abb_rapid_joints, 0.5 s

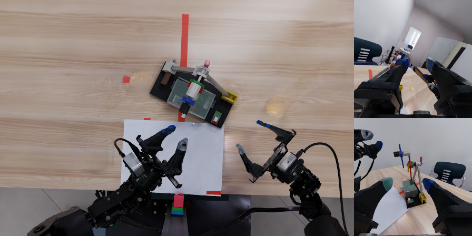R joints -4 51 -36 67 19 29 65, 260 -159 201, 62 77 14, 78 -63 0, 70. L joints 0 -40 59 106 -48 3 -49, 249 17 296, 77 -52 38, -64 -63 44, 38. Camera 222 20 1209, 7 0 -100, 4 -100 0
T_ROB_R: MoveAbsJ [-3.9,51.3,-35.7,67.1,19.3,29.2,65.3], vmax, fine, tool0;
T_ROB_R: g_MoveTo 69.5;
T_ROB_L: MoveAbsJ [-0.1,-40.3,59.3,106.0,-48.3,2.7,-48.7], vmax, fine, tool0;
T_ROB_L: g_MoveTo 37.9;

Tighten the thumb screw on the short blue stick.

T_ROB_R: g_MoveTo 69.9;
T_ROB_L: MoveAbsJ [2.3,-36.7,55.3,109.6,-65.7,3.3,-38.4], vmax, fine, tool0;
T_ROB_L: g_MoveTo 39.7;
